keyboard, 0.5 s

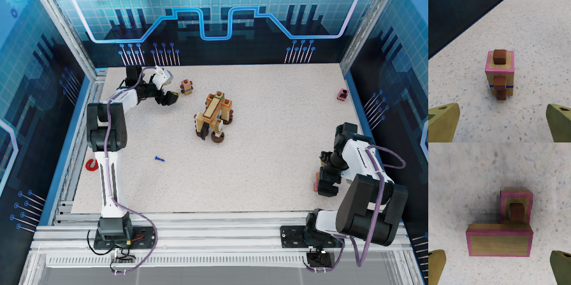R 363 877 353, 0 100 0, -26 0 -97, 92. L -189 866 755, 72 48 50, 54 6 -84, 75. Camera 933, -2 87 49, 100 2 0

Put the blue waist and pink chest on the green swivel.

L> a1 f10 w14
